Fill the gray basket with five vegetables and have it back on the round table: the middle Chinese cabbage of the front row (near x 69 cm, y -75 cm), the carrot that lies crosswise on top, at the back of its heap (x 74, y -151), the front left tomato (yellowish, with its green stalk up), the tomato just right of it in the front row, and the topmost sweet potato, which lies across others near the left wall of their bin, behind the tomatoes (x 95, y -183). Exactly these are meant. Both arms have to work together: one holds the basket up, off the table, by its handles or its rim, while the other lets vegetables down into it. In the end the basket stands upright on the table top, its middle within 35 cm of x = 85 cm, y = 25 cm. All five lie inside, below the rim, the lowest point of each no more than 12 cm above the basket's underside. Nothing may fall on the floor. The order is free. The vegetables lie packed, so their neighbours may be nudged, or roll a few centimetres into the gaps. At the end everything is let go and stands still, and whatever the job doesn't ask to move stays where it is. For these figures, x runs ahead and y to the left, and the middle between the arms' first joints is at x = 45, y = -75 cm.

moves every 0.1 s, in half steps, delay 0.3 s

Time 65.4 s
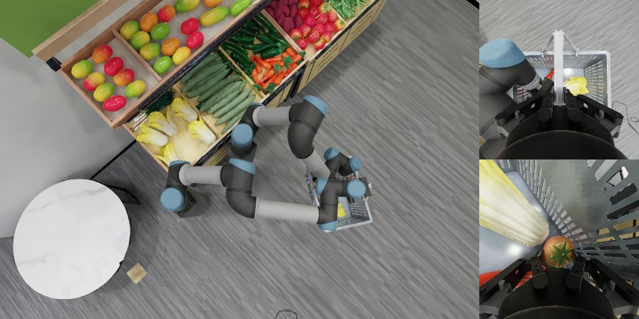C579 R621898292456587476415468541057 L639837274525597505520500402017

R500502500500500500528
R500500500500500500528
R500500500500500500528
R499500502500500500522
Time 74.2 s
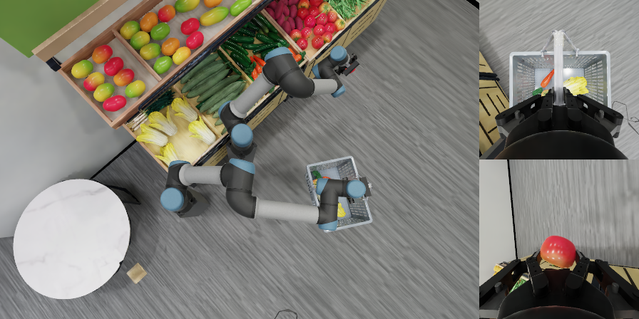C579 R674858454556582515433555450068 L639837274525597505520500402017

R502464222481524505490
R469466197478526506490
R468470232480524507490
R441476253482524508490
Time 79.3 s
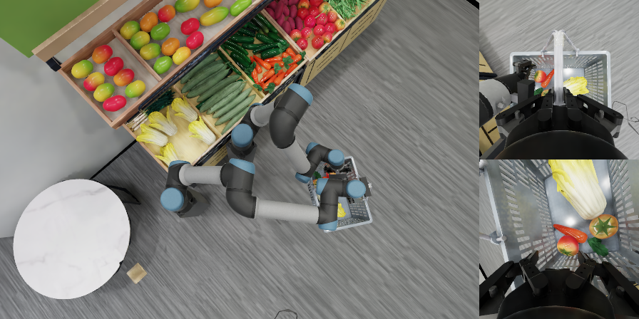C579 R645870304536592483407536497085 L639837274525597505520500402017

R480450507485496505500
R494488504
hold
hold
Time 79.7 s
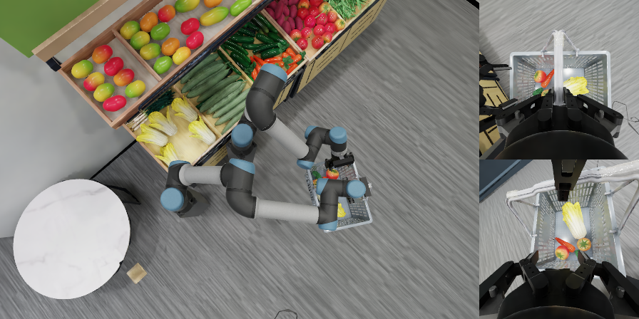C579 R636843305532586460406525478085 L639837274525597505520500402017

hold
R506498511500496500500
R528498537500486500500
R559498578500470500500
R590500628500454500500
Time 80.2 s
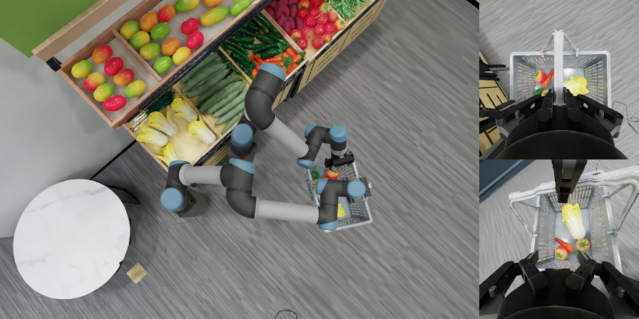C579 R636843306532586460406525477085 L639837274525597505520500402017

R611502677502440501500
R618502728502428501500
R615504778502418501500
R570502693501444498500
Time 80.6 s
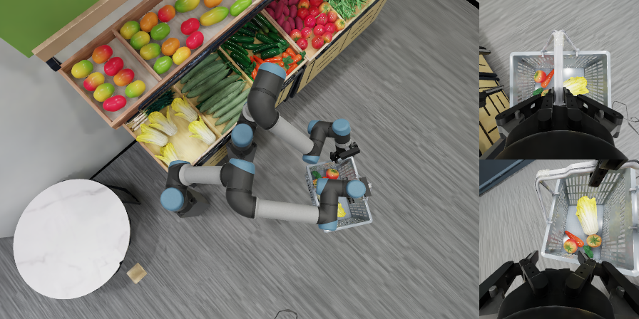C579 R647843322539586467412525459085 L639837274525597505520500402017

R556506722501440498500
R540508776499426497500
R534506750499434497500
R505508768501432498500
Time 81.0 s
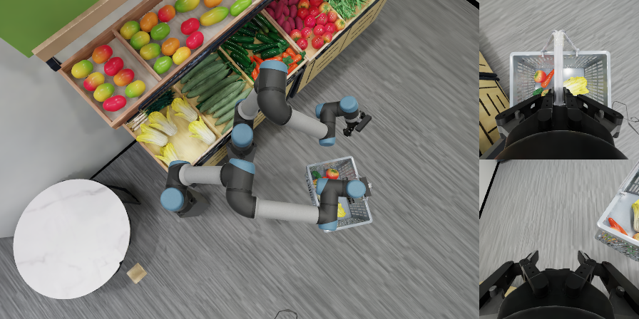C579 R664843363549586487437525427085 L639837274525597505520500402017

R473512813502422496500
R471512780502430496500
R435514780500430494500
R393514813500422494500
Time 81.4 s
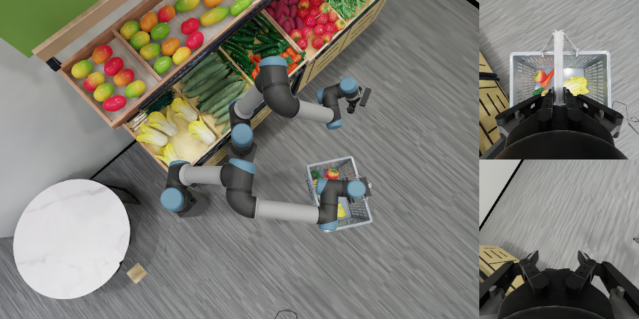C579 R668845410552585509473526407085 L639837274525597505520500402017

R403512778500430494500
R371516761502432494500
R329520769505426493500
R345516741504436495500
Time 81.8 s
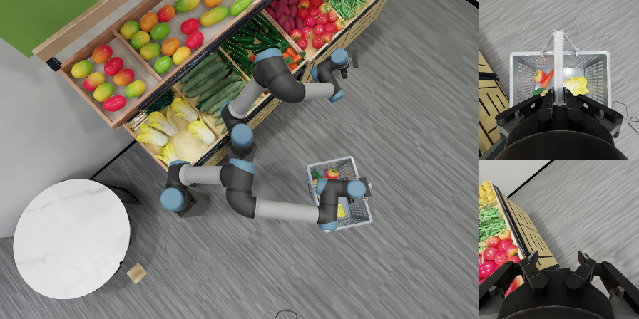C579 R654847467544583533522526406085 L639837274525597505520500402017

R329516711505440493500
R304516705505438493500
R324516681505444493500
R330514646504452495500
